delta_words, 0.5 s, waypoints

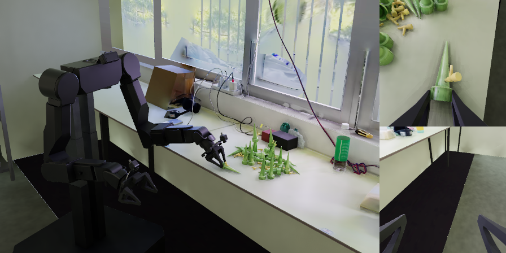R -161 782 1384, 80 34 -49, -53 2 -85, 99. L 148 811 1723, 59 71 -39, -55 -1 -84, 28. Base. Camera 829, 0 34 94, 100 0 0

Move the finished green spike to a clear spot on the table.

R right 0 L left 2 away 2 tipaway 0 close 3
